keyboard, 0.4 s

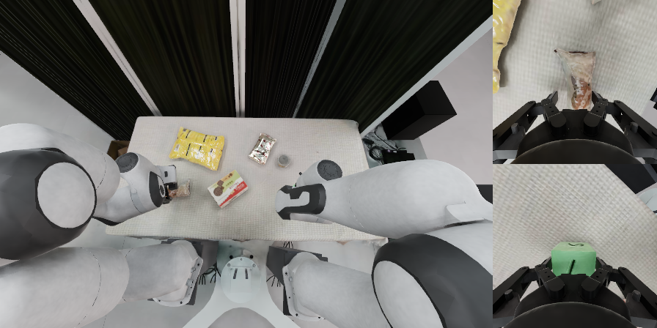R 228 810 183, -2 100 2, -82 0 -57, 85. L -331 825 202, 1 100 0, 21 0 -98, 72. Camera 849, 1 93 37, 100 -1 0

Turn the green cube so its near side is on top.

R> a1 f1 w1
